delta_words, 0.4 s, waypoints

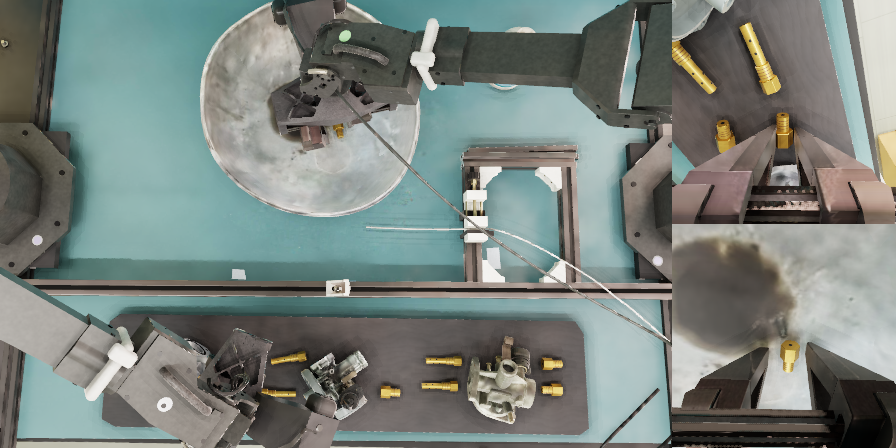R -2 775 277, 1 100 -1, 98 -1 22, 26. L -128 760 -74, -5 100 1, -36 -1 -93, 13. Camera 793, 0 98 18, 100 0 0

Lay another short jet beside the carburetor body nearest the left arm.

R down 2 near 1 ccw 1 open 1 L left 1 down 1 away 2 tipaway 0 close 13
